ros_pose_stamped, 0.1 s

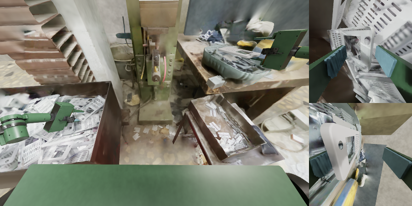R 730 -534 1010, 90 34 -29, 27 11 96, 85. L 504 489 690, 57 -18 -80, -68 45 -59, 57. Base. Head 0 50. Camera 138 0 1259, 64 1 -77, 1 -100 0
right_pose: {position: {x: 0.7304, y: -0.5344, z: 1.0102}, orientation: {x: 0.456, y: 0.661, z: 0.489, w: 0.341}}
right_gripper: {position: 0.0854}
left_pose: {position: {x: 0.5037, y: 0.4892, z: 0.6905}, orientation: {x: -0.472, y: 0.823, z: -0.234, w: 0.214}}
left_gripper: {position: 0.0572}
base: {forward: 0.0000, left: 0.0000, turn_left: 0.000}
head: {pan: 0.000, tilt: 0.874}

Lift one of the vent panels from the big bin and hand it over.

right_pose: {position: {x: 0.7303, y: -0.5344, z: 1.0101}, orientation: {x: 0.456, y: 0.662, z: 0.489, w: 0.340}}
right_gripper: {position: 0.0856}
left_pose: {position: {x: 0.5056, y: 0.4895, z: 0.6887}, orientation: {x: -0.471, y: 0.823, z: -0.234, w: 0.214}}
left_gripper: {position: 0.0580}
head: {pan: 0.000, tilt: 0.872}
